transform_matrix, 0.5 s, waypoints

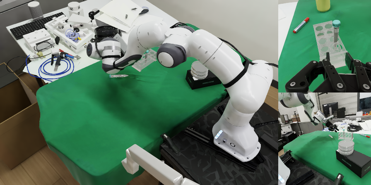R 704 17 102, -4 -83 -55, -98 13 -13, 40. Camera -213 736 1053, 52 -43 -74, -63 -78 1
matrix: -0.181 -0.983 -0.039 0.704 -0.539 0.132 -0.832 0.017 0.823 -0.130 -0.554 0.102; gripper: 0.040

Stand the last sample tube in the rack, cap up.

matrix: -0.488 -0.868 -0.090 0.727 -0.816 0.491 -0.306 0.131 0.310 -0.076 -0.948 0.070
